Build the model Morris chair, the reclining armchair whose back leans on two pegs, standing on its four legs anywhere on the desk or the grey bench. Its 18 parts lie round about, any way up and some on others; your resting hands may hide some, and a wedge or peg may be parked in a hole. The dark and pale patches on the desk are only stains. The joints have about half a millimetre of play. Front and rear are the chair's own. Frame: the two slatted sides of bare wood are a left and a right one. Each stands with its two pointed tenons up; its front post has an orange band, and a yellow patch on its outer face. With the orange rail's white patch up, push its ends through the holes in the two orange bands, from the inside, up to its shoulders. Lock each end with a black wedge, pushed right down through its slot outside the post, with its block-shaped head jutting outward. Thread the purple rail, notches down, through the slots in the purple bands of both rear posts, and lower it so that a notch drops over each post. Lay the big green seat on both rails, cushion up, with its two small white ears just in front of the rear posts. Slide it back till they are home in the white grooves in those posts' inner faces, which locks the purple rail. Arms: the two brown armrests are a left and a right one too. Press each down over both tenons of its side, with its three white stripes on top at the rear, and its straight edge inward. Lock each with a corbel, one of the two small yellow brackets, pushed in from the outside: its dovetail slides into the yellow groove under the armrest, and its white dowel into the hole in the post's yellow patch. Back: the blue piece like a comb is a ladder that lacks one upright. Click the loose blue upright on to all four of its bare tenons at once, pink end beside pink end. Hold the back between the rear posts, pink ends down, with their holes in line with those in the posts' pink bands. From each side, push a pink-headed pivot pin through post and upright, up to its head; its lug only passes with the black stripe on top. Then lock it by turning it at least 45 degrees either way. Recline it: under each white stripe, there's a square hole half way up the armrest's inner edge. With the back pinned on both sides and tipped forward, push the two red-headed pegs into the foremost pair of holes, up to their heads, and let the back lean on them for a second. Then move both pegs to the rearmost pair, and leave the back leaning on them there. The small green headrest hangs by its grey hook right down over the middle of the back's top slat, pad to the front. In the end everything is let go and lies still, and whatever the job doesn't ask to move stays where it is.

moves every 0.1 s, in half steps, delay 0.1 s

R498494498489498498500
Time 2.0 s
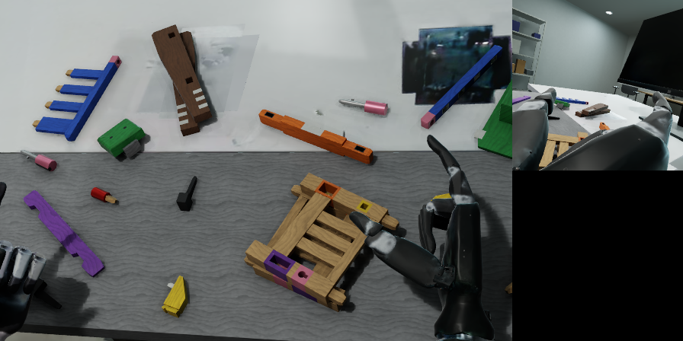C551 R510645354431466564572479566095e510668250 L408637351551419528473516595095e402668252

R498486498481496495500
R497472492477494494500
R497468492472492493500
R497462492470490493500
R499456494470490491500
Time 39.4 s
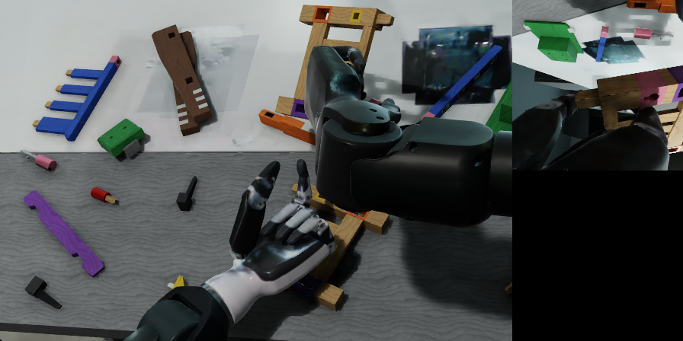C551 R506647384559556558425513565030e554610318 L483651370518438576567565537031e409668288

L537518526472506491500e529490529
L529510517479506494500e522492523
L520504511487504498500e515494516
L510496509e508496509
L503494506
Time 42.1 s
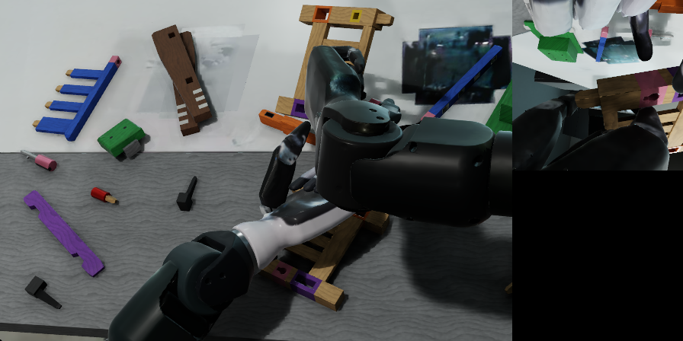C551 R506647384559556558425513565030e554610318 L491652382518454587572566520031e418664299

L499492516
L501488516
L500490514
L500490512
L502492510
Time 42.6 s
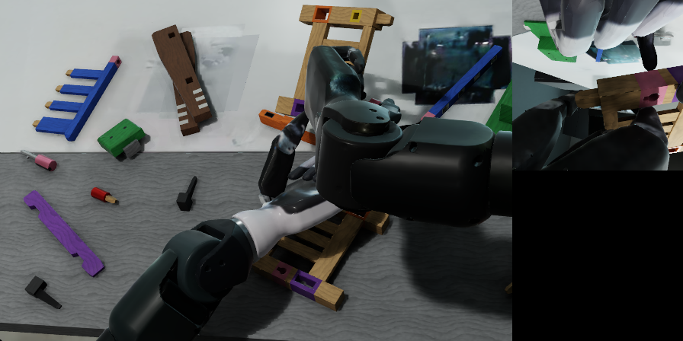C551 R506647384559556558425513565030e554610318 L491650385518454587572566520031e419663301

L504492511
L503494508500502498467
L501496504500502498467
L500498502500500498487
L500496502500500500487
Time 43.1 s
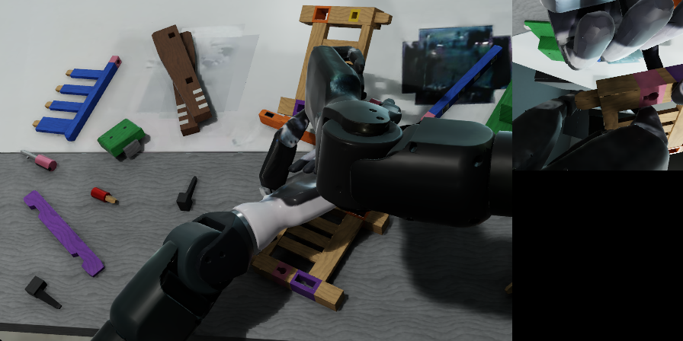C551 R506647384560555558425513565030e554610318 L492650386518454587572566520018e419663303

L500498500500500500487
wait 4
R496496499
R491494497
R489494498502498502500
R485494494
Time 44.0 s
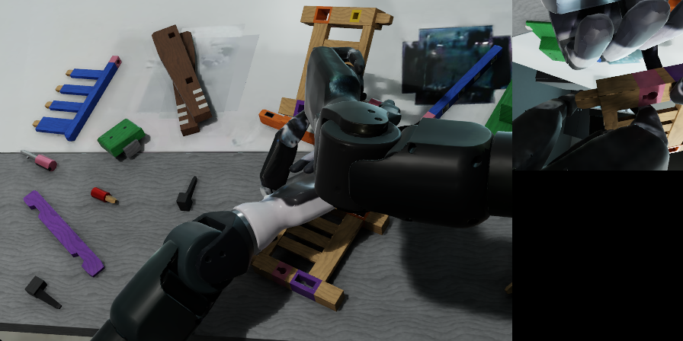C551 R505647384560555558425513565030e554610319 L492650386519454587572566519018e419663303

R486492492
R491494495
R489494496e492512499
R485494494e490514502
R489498494
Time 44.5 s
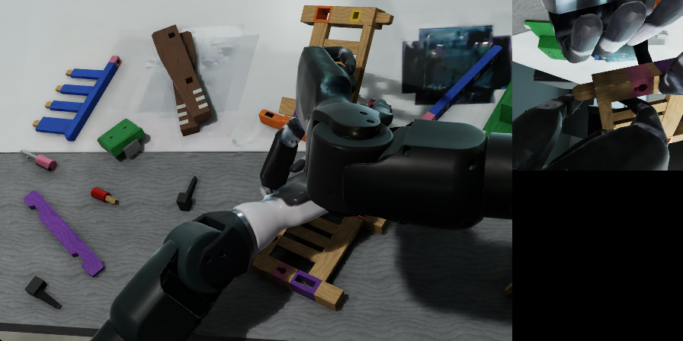C551 R503645383559555559424512564030e553611319 L492649386519454587572566520018e419663303

R489498494
R491496493
R489496494
R485492496
R483492495
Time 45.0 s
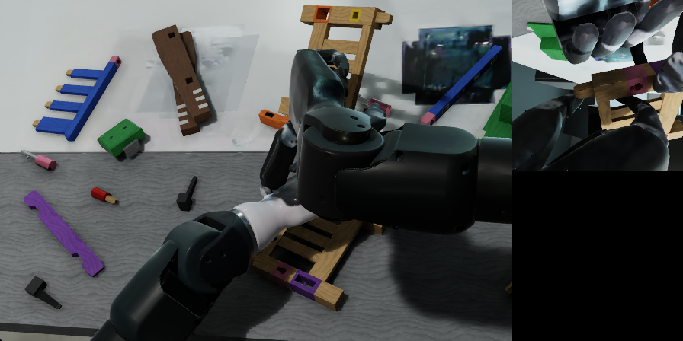C551 R502645381559555558425512565030e552612319 L492649386519454587572566520018e419663303

R481492495498498500500
R479490497
R480486499
R484488499
R486488498
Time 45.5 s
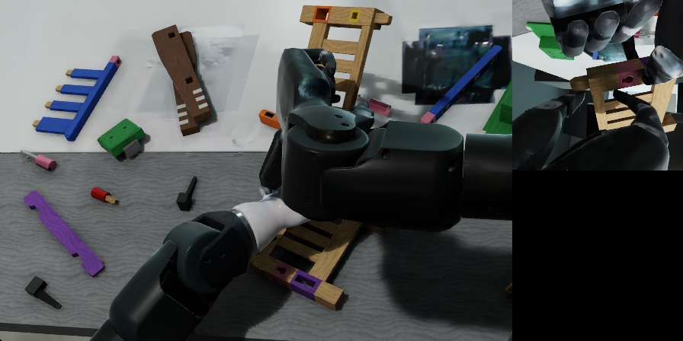C551 R498643381559556559425512565030e549612321 L492650386519454587572566520018e419663303

R486488498
R486490498
R486490498
R486488498
R486488498
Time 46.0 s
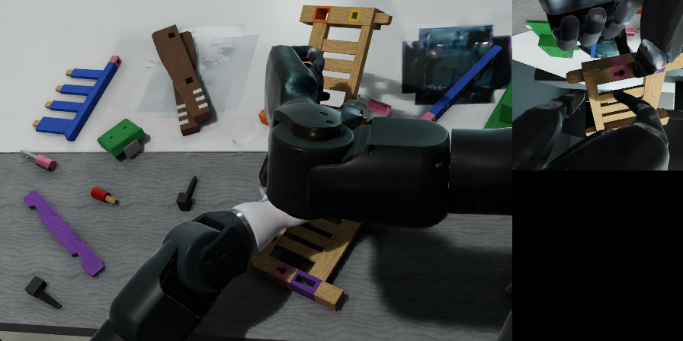C551 R495641380559556558425512565030e547611323 L492650386519454587572566520018e419663303

R486488498
R486488498
R486488498
R487490498
R492494499
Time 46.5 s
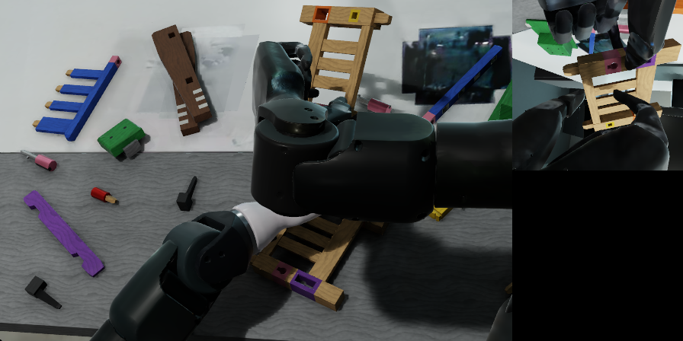C551 R493639380559555559425512565030e545610324 L492650386519454587572566520018e419663303

R496496501
R500498500
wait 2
R505476495506494501500
R512454490511486504500
R537444504509490503500
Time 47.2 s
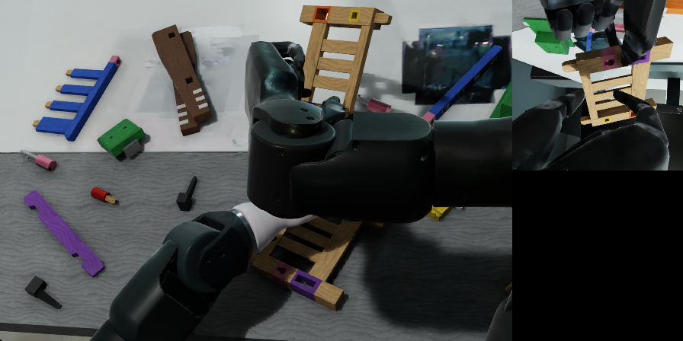C551 R491636378556555562422510561030e546608324 L492650386519454587572566520018e419663303

R560444518
R559450522
R563460526502506500500
R570472531500508498500
R574476532500510498500e539454479
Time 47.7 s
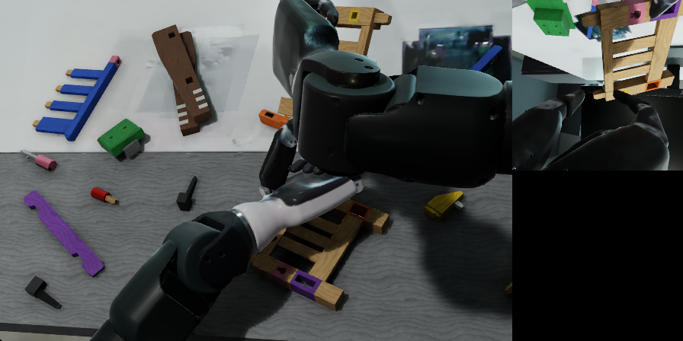C551 R501626382553555564420509559030e556600320 L492650386519454587572566520018e419663303

R574490530498510498500e537462477
R578502531498510498500
R556508521498508498500
R547514516497506496500
R545522515497504496500
